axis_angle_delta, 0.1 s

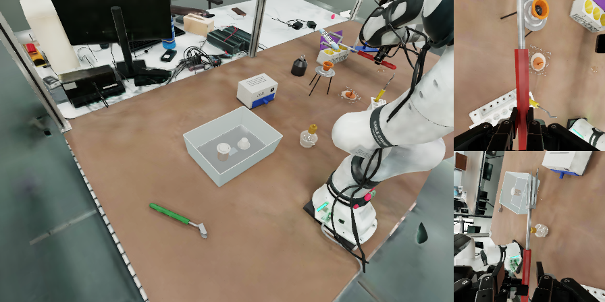R 350 5 399, -14 79 -60, 28 -55 -79, 46. L 249 56 332, 12 -49 -87, 17 -85 50, 16. Camera -57 1133 788, 48 -45 -76, -62 -78 7

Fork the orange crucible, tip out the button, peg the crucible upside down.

right position: -0.4 0.4 1.0; rotation: 0.79 0.61 0.00 2.2; gripper: 4.6
left position: 1.1 -1.0 2.0; rotation: -0.58 0.19 0.80 6.3; gripper: 0.0
